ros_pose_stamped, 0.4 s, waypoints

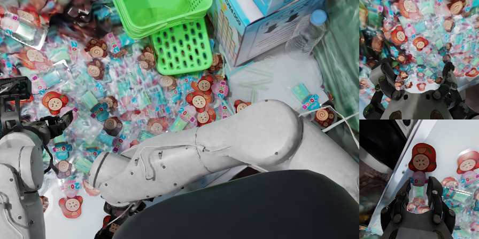R 220 134 38, -22 15 -97, 59 81 -1, 42. L 454 246 166, 55 -9 -83, -15 -99 0, 120. Camera 181 8 1123, 19 -5 -98, -27 -96 0
right_pose: {position: {x: 0.2199, y: 0.1345, z: 0.0383}, orientation: {x: -0.307, y: -0.942, z: -0.036, w: 0.127}}
right_gripper: {position: 0.0425}
left_pose: {position: {x: 0.4536, y: 0.2458, z: 0.1657}, orientation: {x: 0.954, y: -0.074, z: 0.289, w: 0.022}}
left_gripper: {position: 0.1202}

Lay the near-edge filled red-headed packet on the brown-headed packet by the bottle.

right_pose: {position: {x: 0.2407, y: 0.0889, z: 0.0701}, orientation: {x: -0.423, y: -0.896, z: -0.055, w: 0.122}}
right_gripper: {position: 0.0384}
